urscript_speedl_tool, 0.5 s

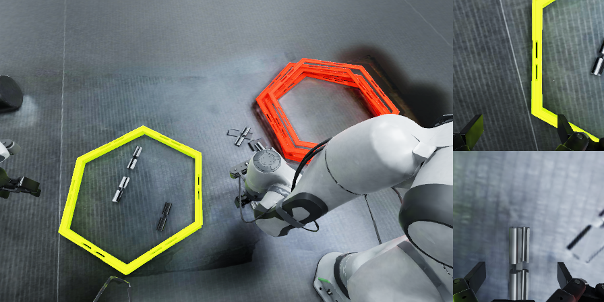R 99 909 261, 0 100 0, 90 0 44, 88. L -606 720 224, 0 100 0, 100 0 5, 88. Camera 925, 0 89 46, 100 0 0

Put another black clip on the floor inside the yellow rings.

speedl(in_tool([0.001, -0.006, 0.000, 0.00, 0.00, 0.00]), a=5) # right
rq_move(116) # right
speedl(in_tool([0.000, 0.000, 0.000, 0.00, 0.00, 0.00]), a=5) # left
rq_move(0) # left
